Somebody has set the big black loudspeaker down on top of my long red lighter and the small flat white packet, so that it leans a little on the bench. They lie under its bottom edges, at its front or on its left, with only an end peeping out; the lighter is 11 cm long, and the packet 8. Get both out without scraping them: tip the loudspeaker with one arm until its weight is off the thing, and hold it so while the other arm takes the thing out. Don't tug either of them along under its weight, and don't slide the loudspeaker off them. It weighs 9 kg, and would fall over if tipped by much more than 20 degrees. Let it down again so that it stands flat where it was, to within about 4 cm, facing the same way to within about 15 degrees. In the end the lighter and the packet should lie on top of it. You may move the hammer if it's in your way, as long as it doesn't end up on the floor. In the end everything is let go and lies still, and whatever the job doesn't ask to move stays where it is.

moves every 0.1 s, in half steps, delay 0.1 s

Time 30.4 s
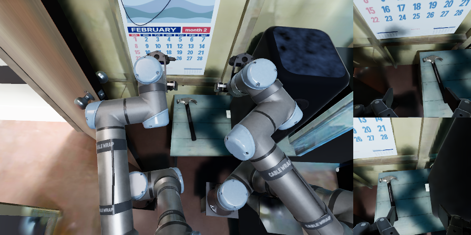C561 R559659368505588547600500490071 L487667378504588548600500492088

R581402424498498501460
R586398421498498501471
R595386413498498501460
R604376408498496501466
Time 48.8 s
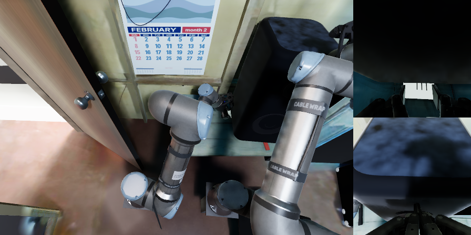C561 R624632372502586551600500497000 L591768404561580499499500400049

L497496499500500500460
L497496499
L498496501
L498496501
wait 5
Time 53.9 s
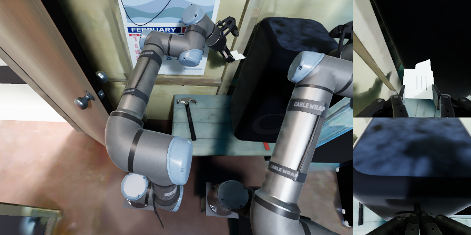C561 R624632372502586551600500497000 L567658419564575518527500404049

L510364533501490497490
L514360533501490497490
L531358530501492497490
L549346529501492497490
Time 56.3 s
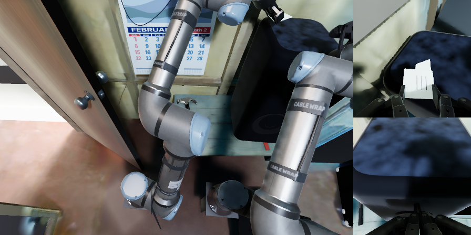C561 R624632372502586551600500497000 L599616425563573526539500408049

L530520497
L527520498
L524518498
L522516499499498503490
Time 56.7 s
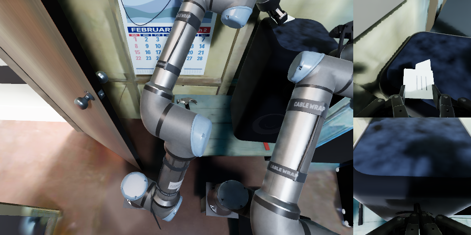C561 R624632372502586551600500497000 L602618424563573527539500408049

L521516500
L518514499
L518512499
L516512500
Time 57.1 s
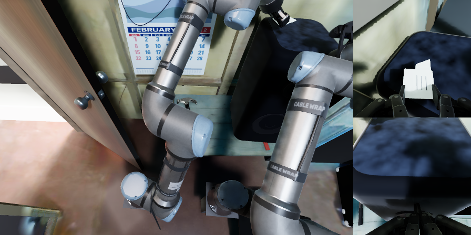C561 R624632372502586551600500497000 L604619424563573527540500408049

L515510498
L513510499500498500490
L513510499
L512510500
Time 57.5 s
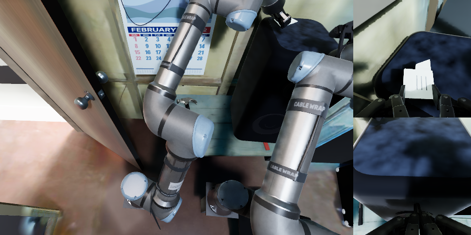C561 R624632372502586551600500497000 L606620424562573527540500408049

L512510500
L509508499
L509508499
L509510499
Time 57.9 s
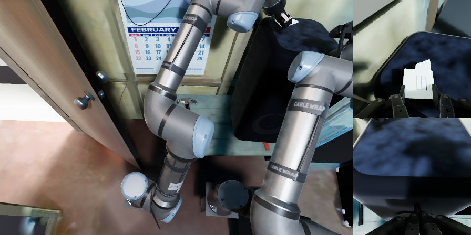C561 R624632372502586551600500497000 L607620424562573528541500409049

L510510501
L510510501
L510510501
L510510501
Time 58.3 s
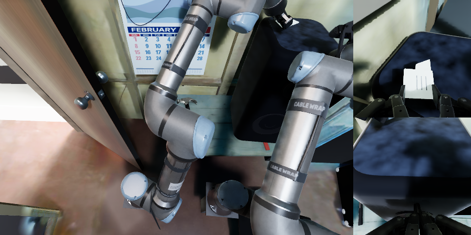C561 R624632372502586551600500497000 L608621424562573528541500409049

L509508499
L509508499
L507508500
L507508500
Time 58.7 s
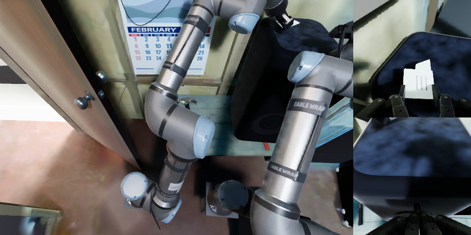C561 R624632372502586551600500497000 L609621423562573528541500409049

L505506501
L503506501
L503506501
L503504501
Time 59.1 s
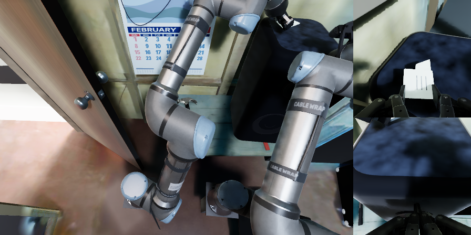C561 R624632372502586551600500497000 L609622423562573528541500409049

L503504501
L503504501
hold
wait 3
L498498501500498500529
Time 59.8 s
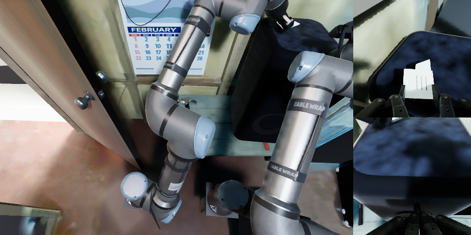C561 R624632372502586551600500497000 L609622424562573528541500409049

L498498501500498500529
L500498500500498500529
L500498500500500500529
L499498498500500500526
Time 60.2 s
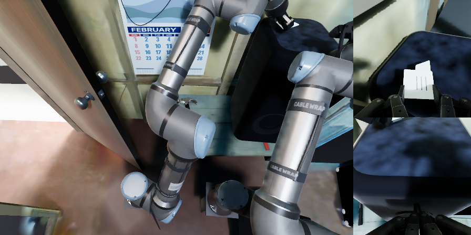C561 R624632372502586551600500497000 L609622424562573528541500409059

L499500498500500500511
hold
hold
hold
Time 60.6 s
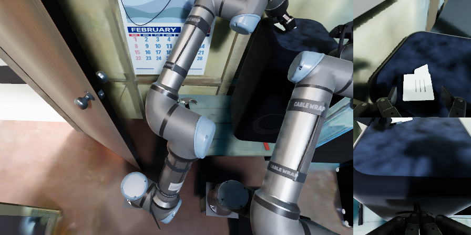C561 R624632372502586551600500497000 L609622424562573528541500409077

hold
hold
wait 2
L466472485501500497500
L429446469503500494500
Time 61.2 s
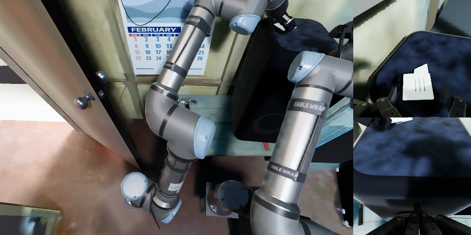C561 R624632372502586551600500497000 L609622423562573528541500409078

L399424456504500491500
L378412448503500489500
L402430457502500492500
L432452470
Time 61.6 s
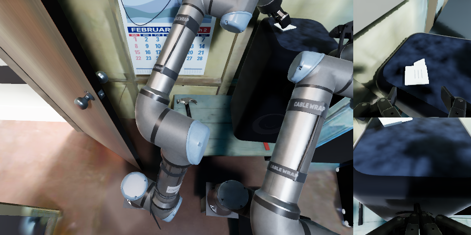C561 R624632372502586551600500497000 L599614419564571529541500409078

L462474482
L482488492
L492496498
L496500500
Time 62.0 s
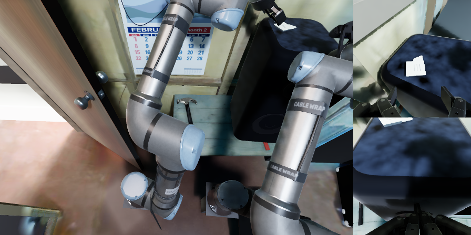C561 R624632372502586551600500497000 L593609416566570529541499409078

hold
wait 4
L499500494
L489502476501496502500
L471502450499490503500
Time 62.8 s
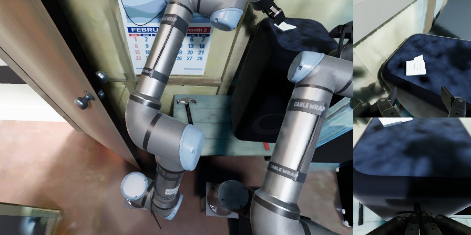C561 R624632372502586551600500497000 L592610416565570529541499409078

L451504415498482504500
L431512383497474506500
L411524357497468506500
L395540337497464506500
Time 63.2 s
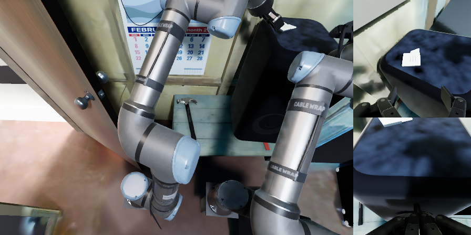C561 R624632372502586551600500497000 L587610407562571533547499412078

L385556326497462506500
L377572326498462504500
L377582333498462504500
L387586350499466503500
